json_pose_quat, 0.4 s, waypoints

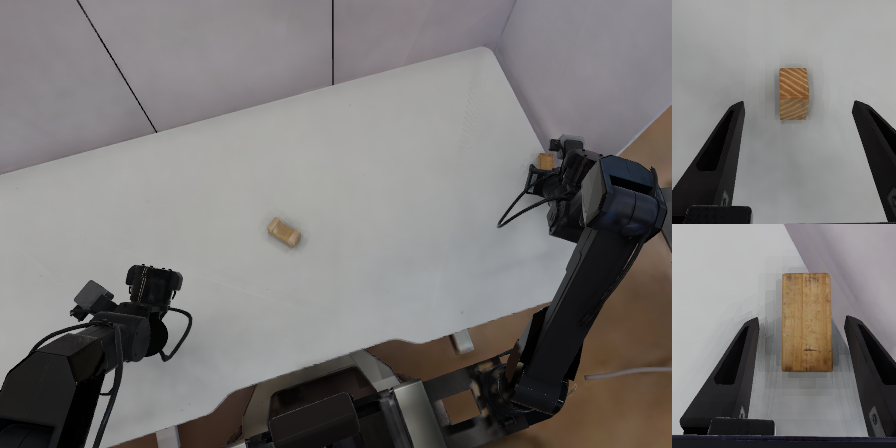R 369 -586 18, 68 -34 -65, -44 -90 0, 55. L 313 260 73, 39 32 -86, 63 -78 0, 70. Camera 28 -16 1011, 34 -11 -93, -32 -95 0
{"right": {"position": [0.369, -0.586, 0.018], "rotation": [0.095, 0.885, -0.204, 0.407], "gripper": 0.055}, "left": {"position": [0.313, 0.260, 0.073], "rotation": [0.089, -0.910, -0.323, -0.246], "gripper": 0.070}}

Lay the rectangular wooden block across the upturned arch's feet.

{"right": {"position": [0.371, -0.587, 0.017], "rotation": [0.095, 0.883, -0.203, 0.412], "gripper": 0.000}, "left": {"position": [0.313, 0.260, 0.074], "gripper": 0.069}}
